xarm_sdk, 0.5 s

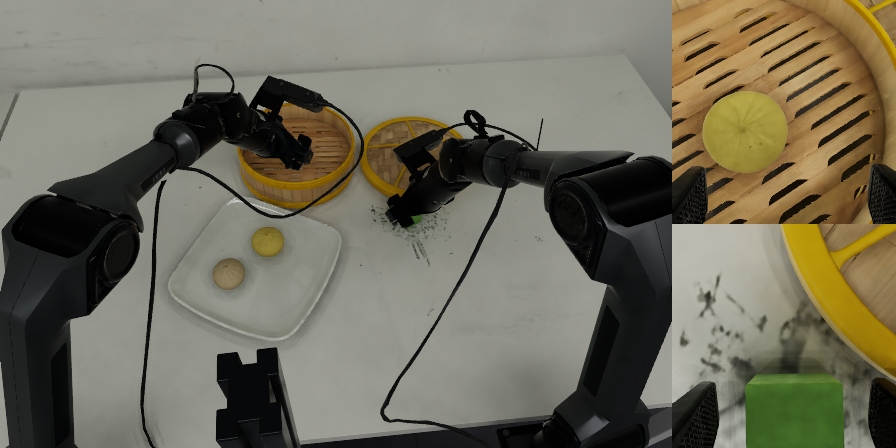R 411 -178 27, 34 19 -92, 48 -88 -1, 61. L 497 22 111, 47 -38 -79, -60 -80 2, 68. Camera -114 4 721, 59 -6 -81, -10 -99 0
right.set_servo_cartesian([411.0, -178.1, 26.8, -179.7, -23.2, 28.5])
right.set_gripper_position(516)
left.set_servo_cartesian([497.4, 21.9, 111.1, 178.3, -37.4, -36.2])
left.set_gripper_position(581)

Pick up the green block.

right.set_servo_cartesian([410.8, -178.1, 26.5, -179.7, -23.2, 28.5])
right.set_gripper_position(509)
left.set_servo_cartesian([477.7, 26.0, 115.0, 177.2, -38.1, -39.7])
left.set_gripper_position(596)
